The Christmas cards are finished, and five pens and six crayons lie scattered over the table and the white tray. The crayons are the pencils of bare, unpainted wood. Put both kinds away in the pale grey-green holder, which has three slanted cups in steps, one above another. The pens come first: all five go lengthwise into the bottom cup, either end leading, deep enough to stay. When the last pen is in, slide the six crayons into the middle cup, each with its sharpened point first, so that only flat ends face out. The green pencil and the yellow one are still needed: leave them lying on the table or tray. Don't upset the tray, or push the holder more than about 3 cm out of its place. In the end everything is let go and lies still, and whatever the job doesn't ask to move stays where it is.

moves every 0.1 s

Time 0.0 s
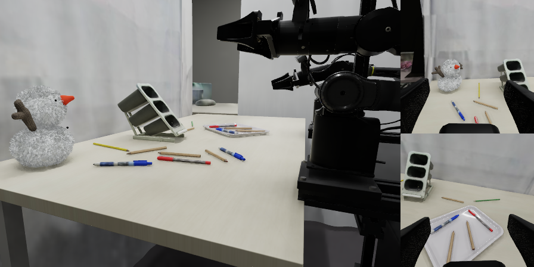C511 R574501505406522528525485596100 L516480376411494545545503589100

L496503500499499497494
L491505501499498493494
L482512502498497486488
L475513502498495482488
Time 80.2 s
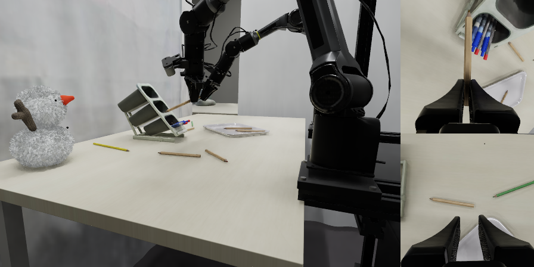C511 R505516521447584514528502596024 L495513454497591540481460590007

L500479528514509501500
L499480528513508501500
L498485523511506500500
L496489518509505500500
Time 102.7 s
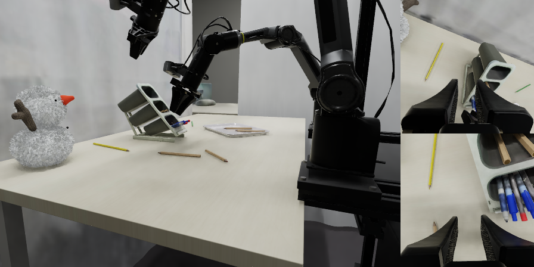C511 R483523447452588497541525588030 L456480432454572552523454585024

R513506462512498510500
R514506462511498510500
R515507463511498510500
R515510463512498510500
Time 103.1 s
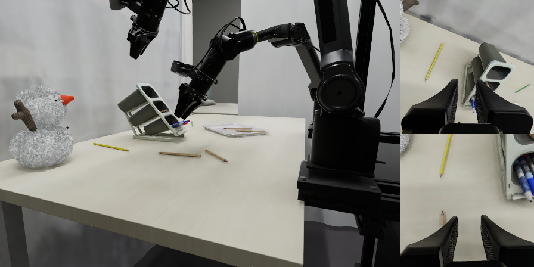C511 R488524435444582507536517592030 L456480432454572552523454585024

R516514464512498509500
R517517464513498509500
R518518469513499509500
R516515474512500509500
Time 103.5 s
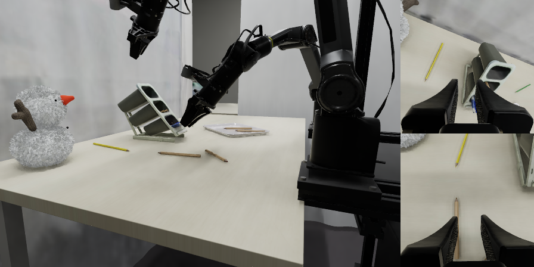C511 R493529422435575514530509595030 L456480432454572552523454585024

R512511481510500507500
R509509486508501506500
R506507489506501506500
R505506491505501506500
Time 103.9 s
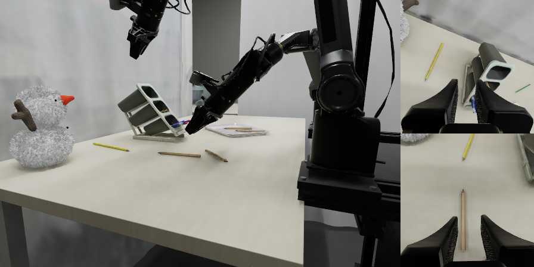C511 R496532416431570518529503596030 L456480432454572552523454585024

R505506492504501505500
R504505493504501505500
R504505494504501504500
R503505495504501504500
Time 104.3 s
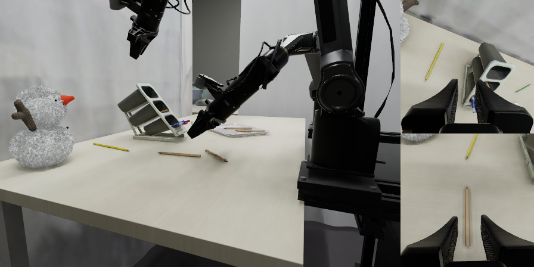C511 R497534414428567520528502596030 L456480432454572552523454585024

R503505495503501504500
R503503496503501504500
R502502497502501503500
R501501499502501502500
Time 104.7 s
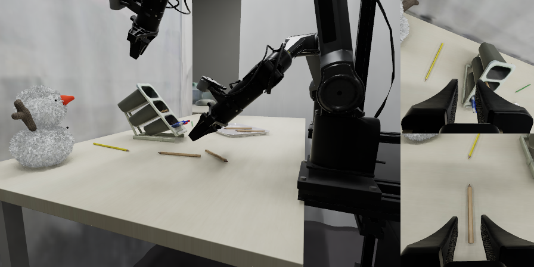C511 R498535412427565520528501596030 L456480432454572552523454585024

hold
hold
hold
R500510502
R500520501
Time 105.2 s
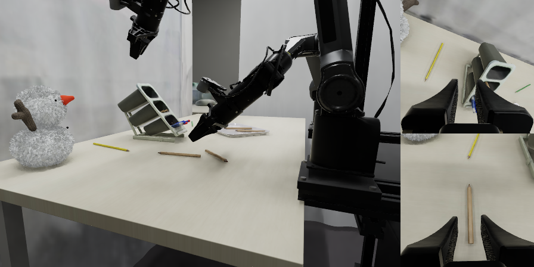C511 R498536412426564522528500596030 L456480432454572552523454585024

R501527500
R501531500
R501528499
R501524498
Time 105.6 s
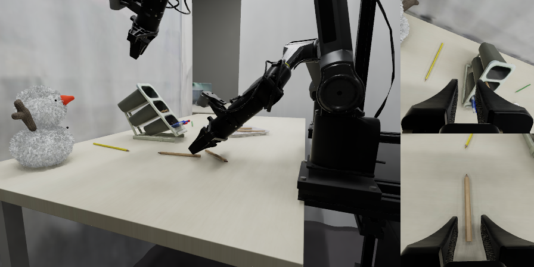C511 R498545413426564523530500596030 L456480432454572552523454585024

R501518498
R501514498
R501509498500499500494
R501506499500499500494
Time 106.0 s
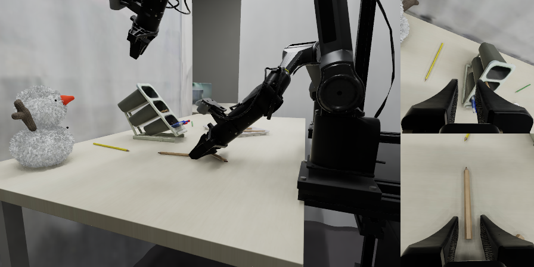C511 R498548413426564523530500596026 L456480432454572552523454585024

R501504498500499500488
R501503498500499500488
R501503498500499500489
R501503498500499500491
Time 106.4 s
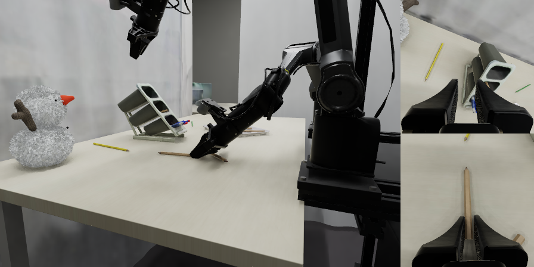C511 R498548413426563523530500596010 L456480432454572552523454585024

R501503498500499499493
R501503498500499499495
R501503498500499500495
R502503498500499500495
R501492500500499499504
R501482501
R500468515497500493500
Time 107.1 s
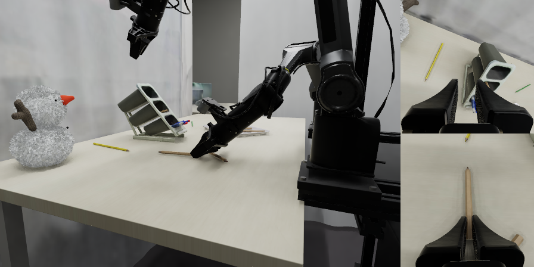C511 R498547413427564523529499596008 L456480432454572552523454585024

R498456529494501489500
R496452542491501486500
R496453548489501486500
R499457548488500487500
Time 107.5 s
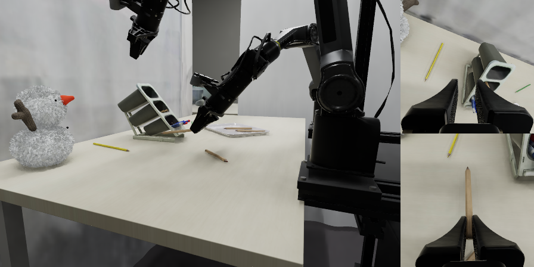C511 R498531426437576518532504595008 L456480432454572552523454585024

R502458545488499489500
R503457543488499491500
R503456544487499492500
R503458546487500493500
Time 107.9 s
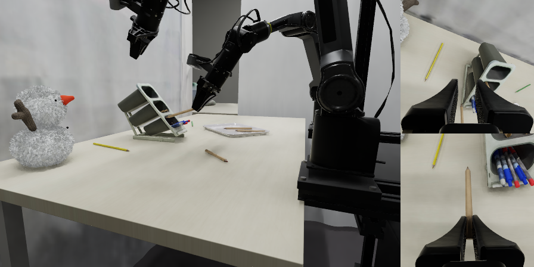C511 R499518441447584508534513593008 L456480432454572552523454585024

R502460547487500493500
R501467544488500494500
R502475539490500494500
R502481531491500495500
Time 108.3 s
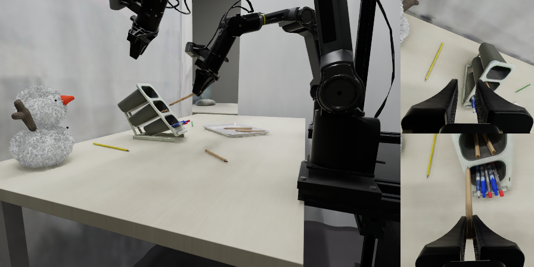C511 R499508456453588498537522590008 L456480432454572552523454585024

R502485523493500496500
R498487518494500498500
R495488514495500500500
R493490512495500501500
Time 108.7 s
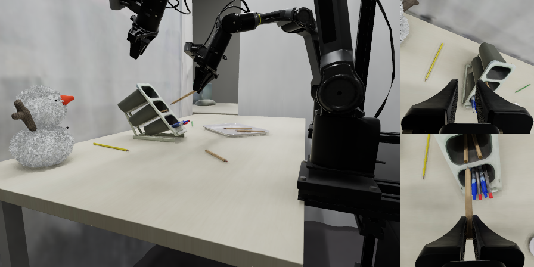C511 R499506462456590493539526588008 L456480432454572552523454585024

R493491510496500501500
R494492508496500501500
R495494507497500500500
R495496507
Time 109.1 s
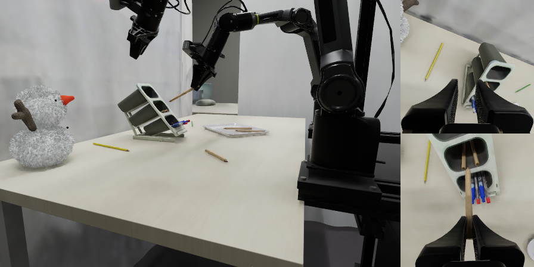C511 R497504465456589491539528587008 L456480432454572552523454585024

R495497507497500500500
R496499506
R497500503
R498500501
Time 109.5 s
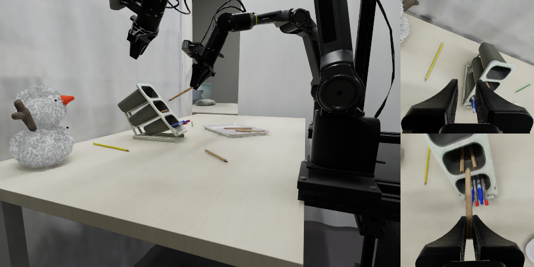C511 R496503467456589490539530587008 L456480432454572552523454585024

R498500500
R498500500
R498500500
hold
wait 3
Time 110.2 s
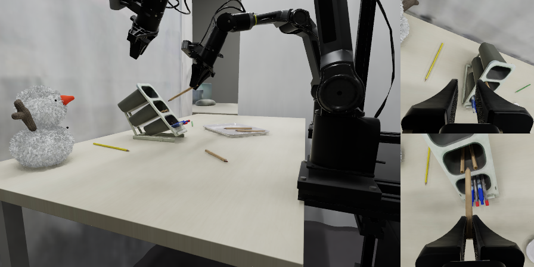C511 R496503467456589489539530587008 L456480432454572552523454585024

hold
hold
R492507502
R484513504
R473519507
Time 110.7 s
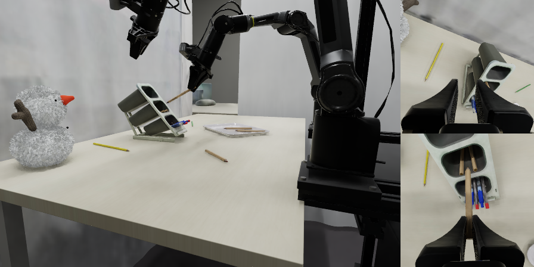C511 R493506468456589489540530587008 L456480432454572552523454585024

R466521508
R473514505
R476513505
R478511504
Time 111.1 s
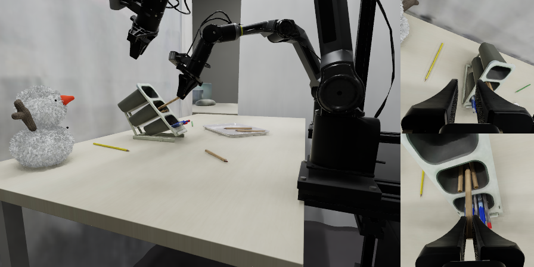C511 R484512470456589489539531587008 L456480432454572552523454585024

R478511504
R483511504
R486509504
R489507503
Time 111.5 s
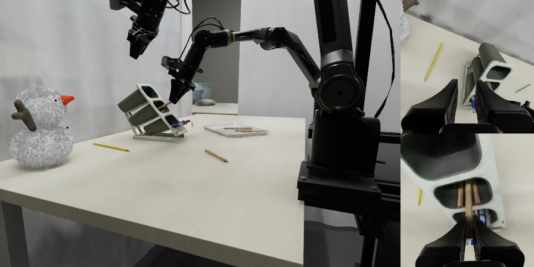C511 R477516472455589489539531587008 L456480432454572552523454585024

R491505503
R493504502
R493503502
R493503501
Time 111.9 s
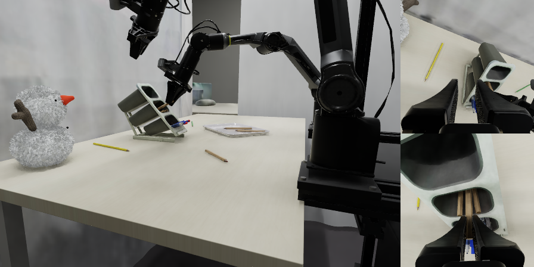C511 R474517473455589488539531587008 L456480432454572552523454585024

R493503501
R496503501
R498502501500500500517
R500500501500500500517
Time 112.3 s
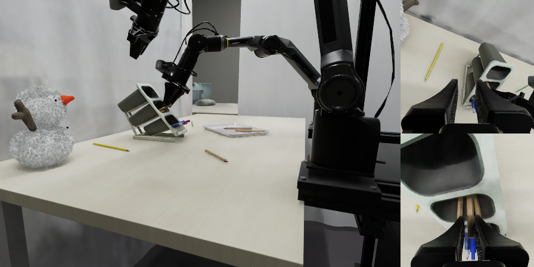C511 R473518473456589488539531587018 L456480432454572552523454585024

R500499500500500500511
hold
hold
hold
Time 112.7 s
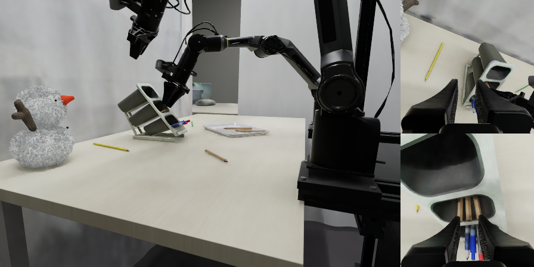C511 R473518473455589488539531587023 L456480432454572552523454585024

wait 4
R510496503501499499500
R519493507502499497500
R530495512504498496500
R535496517504498496500
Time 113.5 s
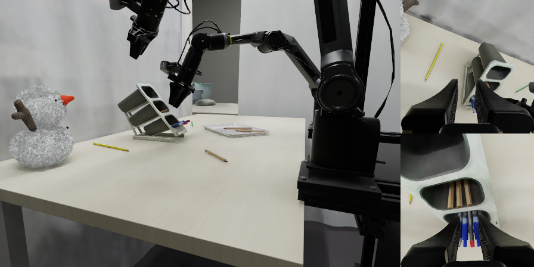C511 R480519475461592489540527588023 L456480432454572552523454585024

R536499519505497496500
R535503521505497496507
R536505521506497497507
R534505520505497497500
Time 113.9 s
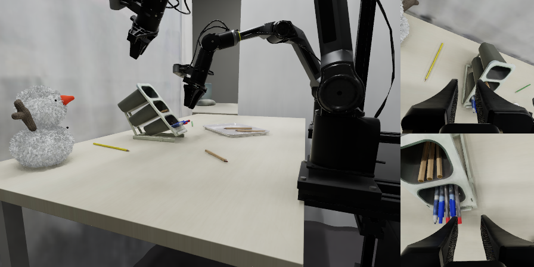C511 R493521480469595492539521590029 L456480432454572552523454585024

R535505519505497498500
R535505519505497499500
R535505518505497500500
R535505519505497500500
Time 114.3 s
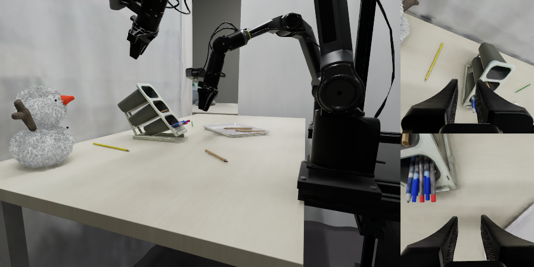C511 R506524485473596495537515592030 L456480432454572552523454585024

R536505519505497501500
R535505519505497501500
R536506519505497501500
R536506519505497502500
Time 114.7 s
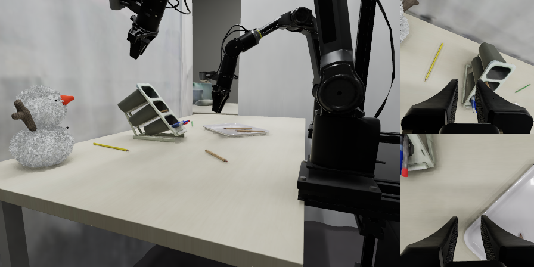C511 R519526490475597498535511593030 L456480432454572552523454585024

R536506519504497502500
R536505519505497502500
R536505519505497502500
R536505519505497502500
